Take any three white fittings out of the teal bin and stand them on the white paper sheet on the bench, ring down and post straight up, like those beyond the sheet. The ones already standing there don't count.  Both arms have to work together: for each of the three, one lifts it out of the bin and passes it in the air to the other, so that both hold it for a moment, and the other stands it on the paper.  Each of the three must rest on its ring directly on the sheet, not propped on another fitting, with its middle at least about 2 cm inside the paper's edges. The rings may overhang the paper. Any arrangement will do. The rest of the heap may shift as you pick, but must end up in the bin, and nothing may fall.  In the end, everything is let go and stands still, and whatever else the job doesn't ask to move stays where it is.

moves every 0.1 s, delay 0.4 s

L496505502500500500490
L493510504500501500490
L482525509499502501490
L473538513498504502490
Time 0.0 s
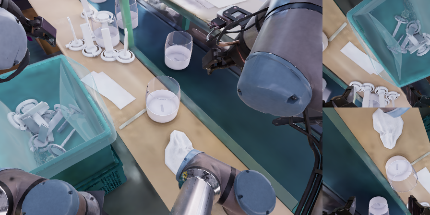C553 R549587349496588548400499495087 L419583369498587549400501495087

L460555519496509505500
L451569523495513508500
L444578526493518510500
L439584528492521512500
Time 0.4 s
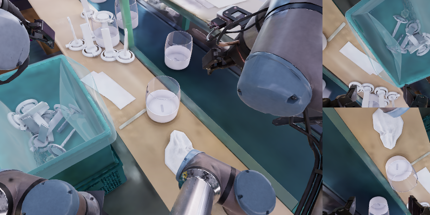C553 R549587349496588548400499495087 L417587370499588548400501496078

L437587528491524512500
L436588528490525512500
L436589528490526512500
L436589528489527512500
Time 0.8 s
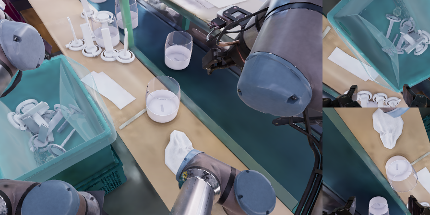C553 R549587349496588548400499495087 L405603376498590544400494508078

L436590528489527511500
L436590528489528511500
L436590528489528510500
L436589529489528509500
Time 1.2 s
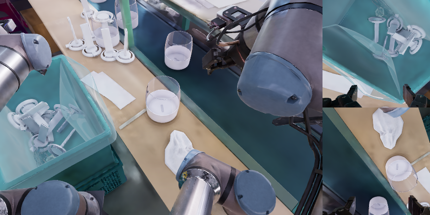C553 R549587349496588548400499495087 L390624383497593537405485529078

L436589529489528509500
L436589529489528508500
L435589529490527507500
L435589529490526507500
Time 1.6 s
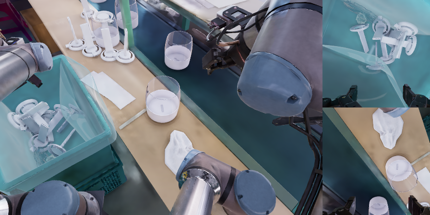C553 R549587349496588548400499495087 L374646390496596529417481552078

L440583527492521505500
L445577525494516504500
L456561520496511503500
L466547515497507502500
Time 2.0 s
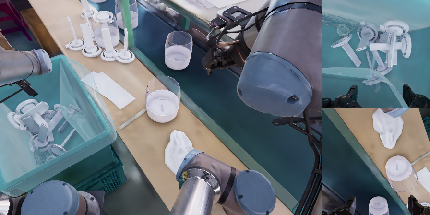C553 R549587349496588548400499495087 L359667397496598521432482571078

L478530510498504501500
L486518506
L492509503
L496505502
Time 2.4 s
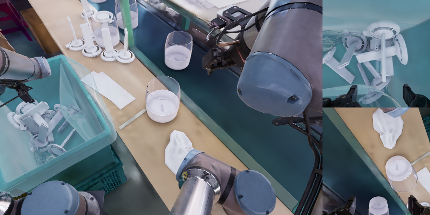C553 R549587349496588548400499495087 L346685403495599516443484580078

L497502501
L498501501
hold
hold
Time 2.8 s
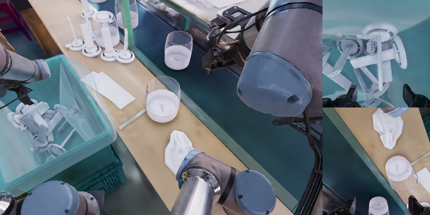C553 R549587349496588548400499495087 L344688404495599516444484581078

hold
hold
hold
L499504499500500500467
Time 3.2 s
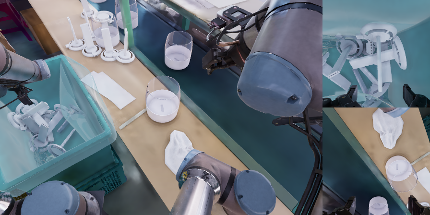C553 R549587349496588548400499495087 L343689404495599516444484581078

L497509500501500500467
L492522500501500499467
L488534501
L487551504501499498481
L487563507502498498495
L490565509
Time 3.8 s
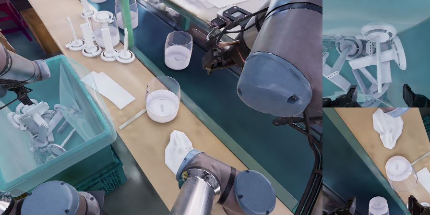C553 R549587349496588548400499495087 L343690404495599516444484581064

L493563509
L496551508
L498540506
L499526504500500500460
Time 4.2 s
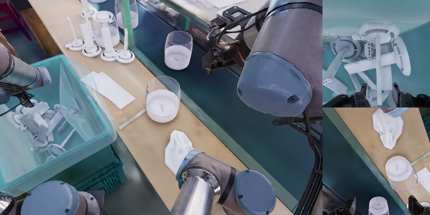C553 R549587349496588548400499495087 L339702405496598517443484581045

L500516502500500500460
L500509501500500500460
L501504501
L501502501500500500470
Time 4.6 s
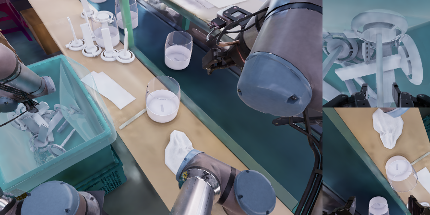C553 R549587349496588548400499495087 L338714407496598518443483580044

L501501501500500500485
L501501501500500500489
L501501500500500500489
L501501500500500500489
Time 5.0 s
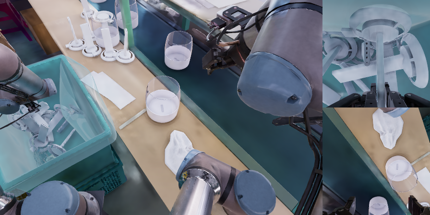C553 R549587349496588548400499495087 L338716407496598518443483580012

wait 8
R497501500 L501494500
R494502501 L501487500
R485504503500499500500 L501470500
R476507505500498501500 L501452500
R456512508502493503500 L513433495499503499490
R438516511503489504500 L526419491498505499490
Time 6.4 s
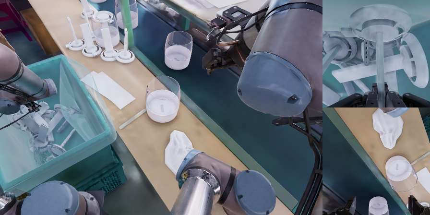C553 R549587349496588548400499495087 L338716407496598518442483580011

R422520513506483507500 L542414484496513497490
R410523514508477509500 L554414480494520496490
R404524515510474511464 L563418476492527494490
R401525514511471511464 L568423473491531492490
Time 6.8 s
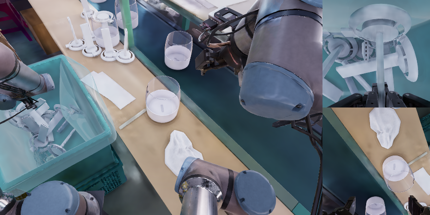C553 R542589351494587548400497492087 L340705407497598517443484581011

R399525514513470512464 L572427472491534490490
R399525514514470512490 L575430471492536489490
R399525513515470512479 L576432470493536488490
R399525513516471512495 L577433470494537487490
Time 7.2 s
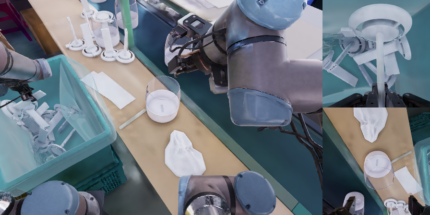C553 R518595355475582552405491469080 L355682402504599510460492592011

R400525512518472511500 L578433470495536487490
R401525512519473511500 L578434470495536486490
R403524512519474511500 L578434470496536485490
R404524511520475511500 L578434470497536484490
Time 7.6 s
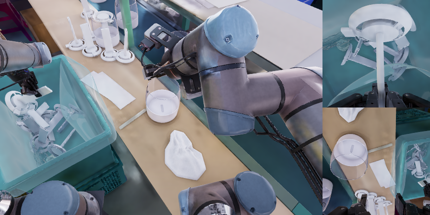C553 R497600359457573553415487449051 L371668396514599502485500599011

R404524511520476511500 L578434469498535483490
R404524511521477511500 L578433469499533483490
R409524511518481510500 L573438471500527485490
R413523510515485508500 L568442473501522488490
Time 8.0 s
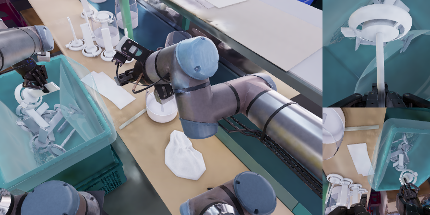C553 R473606363439560552430490429052 L390653389525596492516504599011

R429518508510489506500 L554453479501515491490
R444514507507493504500 L542463484501510494490
R464510504504496502500 L527475489501506497490
R478506503502498501500 L516484493501503498490
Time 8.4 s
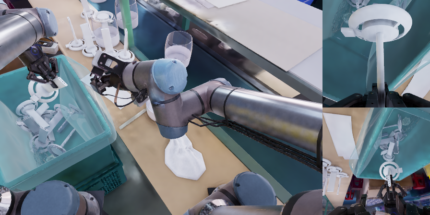C553 R451611366425546548444496417052 L408638382534592483541502591011

R488503501 L509491496
R494501501 L505494498
R497500501 L502496499
L501498499
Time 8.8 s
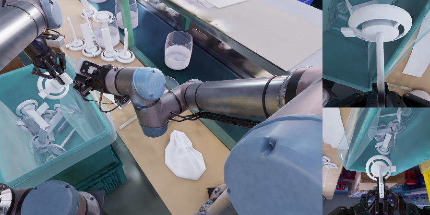C553 R438615367421541546449499414052 L418630378537591481548499588011

hold
hold
hold
hold
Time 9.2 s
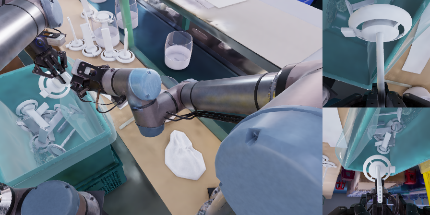C553 R437615367421541546450500414052 L419629378537591481549498587011

hold
R496502501
R492503503
R481509510
R471514516
R465518520
R461520522
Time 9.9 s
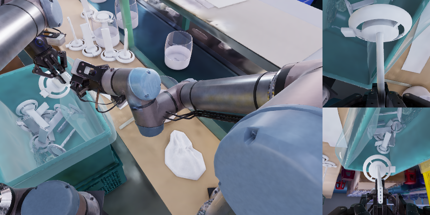C553 R436615367421541546450500414052 L419629378538591481549498587011

R466518519500500500460
R472515516500500500460
R481510510500500500460
R488506506
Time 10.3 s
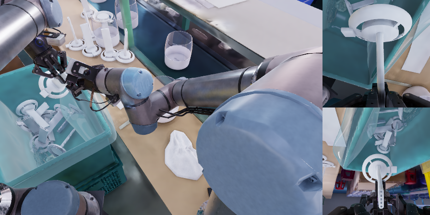C553 R429618371421541546450500414052 L419629378538591481549498587011

R494503503500500500462
R497502502500500500478
R499501501500500500488
R499501501500500500488
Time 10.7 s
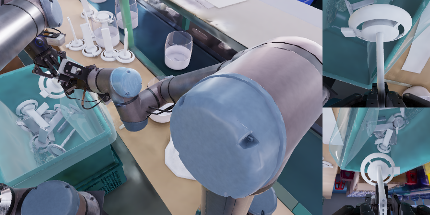C553 R423622375421541546450500414022 L419629378538591481549498587011

R500501501500500500488
hold
L501499500499500500528
L501499500499500500528
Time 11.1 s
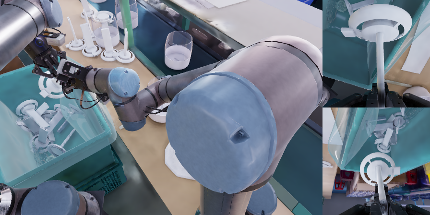C553 R422622375421541546450500414011 L418629378537591481549498587011

L499493501499500500528
L497487502500500500528
L489470507500500500518
L482455510
R505500503 L461452516501501501500
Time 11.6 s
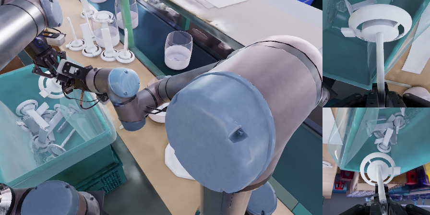C553 R422622375421541546450500414011 L418629378537591480549499587021

R509501506499500499490 L444454521
R520503514496501496490 L432488522504502505500
R530504521494501492490 L426521521506503509500
R539506527490503487490 L429553517508504513500
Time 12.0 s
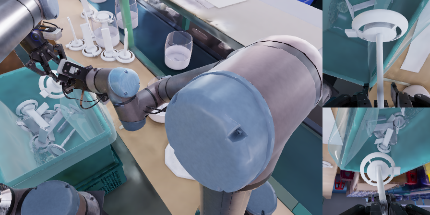C553 R422622375421541546450500414011 L415622380537591480549499587039

R545507531486504482490 L433574514509505516500
R549508533483505479490 L438588511509506517534
R551507535482506477490 L441594509509506518534
R554508536480506475490 L443597508510506518534
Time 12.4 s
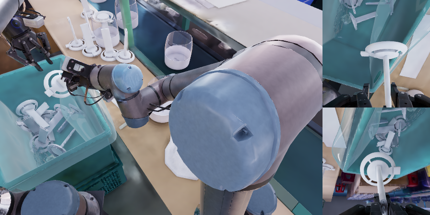C553 R427623379423546545449499414011 L399620385533593483550498586039

R557508538480507473490 L444598507510506519534
R560510539479508472490 L445599507510506519520
R561512539479508470490 L446599507509506519505
R562516539479509470490 L446599507509506519500
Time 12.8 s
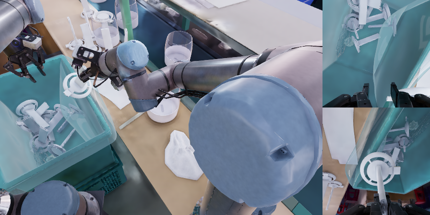C553 R439626388435565540445496417011 L384641388518598489555499584053

R561519539479509470490 L446599507509506519500
R552529533482508474490 L446599506508506519500
R543537527486507478490 L446599506508506518500
R529537518490504485490 L450591505506505515500
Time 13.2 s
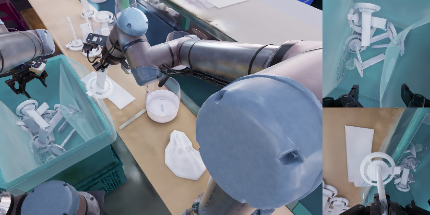C553 R453628398456584531438497421011 L371665390502600497559501581073

R518535511494503490490 L454584505505504512500
R510525506497501495490 L464566503503503508500
R505516503499501497490 L472551502502502506500
R502509501 L482533501501501503500
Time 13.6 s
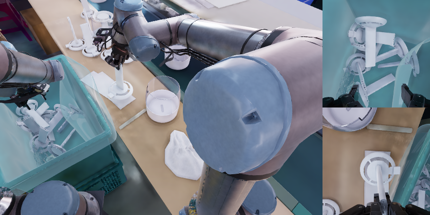C553 R465636406477595521433499426011 L358689392487599504562505578073

R501505500 L489520501
R500503500 L494510501
R500502499 L497505501
L498502501
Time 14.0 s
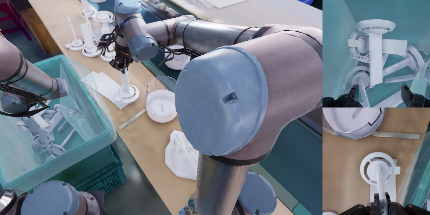C553 R467641407481596518432501427011 L350705392480598506564508577073

hold
hold
hold
hold
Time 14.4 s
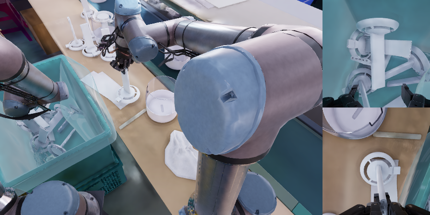C553 R467642407482597519431501427011 L349707392480598507564508577073

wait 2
R499504500499500501490 L499505501
R499509500 L497509502
R499515500 L493523505500499500500
R500521500 L489535507
R500520501 L485552509501498500500
R500519501 L482566510
R500513501 L482568509
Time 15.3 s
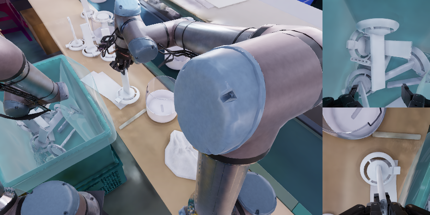C553 R467643407481597518432500427011 L348709393480598507564508577073

R500509500 L484567507
R501505500500500500534 L488555505
R501503500500500500534 L491543503
R501501500500500500534 L495528502500499500460
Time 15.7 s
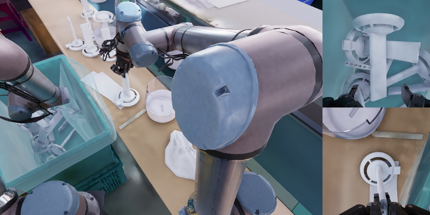C553 R467648407481597518432500427011 L344721395479598507562508578073

R500501501500500500534 L497517501500499500460
R500500501500500500524 L499509501500499500460
R500500501500500500508 L499504500
L500502500500500500460
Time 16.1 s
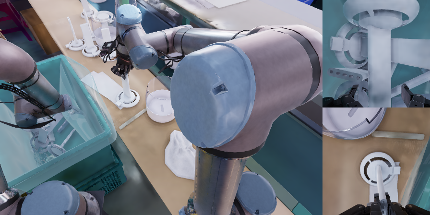C553 R467649407481597518432500427021 L341734396479598507562507578073

L500501500500500500460
L500500500500500500460
L500500500500500500460
L500500500500500500460
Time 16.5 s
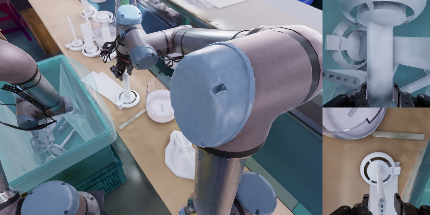C553 R467649407481597518432500427045 L341736396479598507562507578041

hold
hold
hold
hold
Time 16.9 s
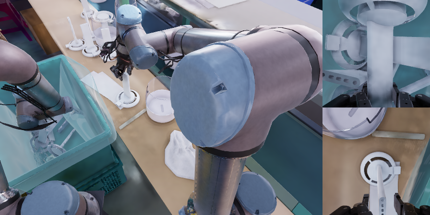C553 R467649407481597518432500427045 L341736396479598507562507578041

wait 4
R501497499 L500494500
R502493498 L500488500
R504482496 L501471500
R506470495 L501454500
R502454495500500501500 L507433496501498500490
R498442494 L514417492503497499490
R482438498497502506500 L526412486508489495490
R468437502495505510500 L536412481513482492490
R455443506491508515506 L544418480517474488490
